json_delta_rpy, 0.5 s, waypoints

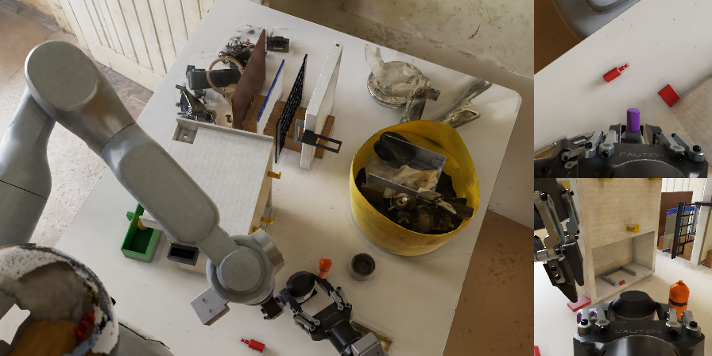R 361 -133 62, 45 80 -38, 87 -49 0, 60. L 295 -100 95, 16 -8 -98, 45 89 0, 36. Camera 43 -229 1156, 40 22 -89, 47 -88 0

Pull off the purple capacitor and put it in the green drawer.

{"right": {"position": {"x": 0.1, "y": -0.1, "z": 0.0}, "grip": 0.20}, "left": {"position": {"x": 7.7, "y": -1.7, "z": -47.7}, "rotation": {"roll": 0.1, "pitch": 0.0, "yaw": 0.5}, "grip": 0.36}}
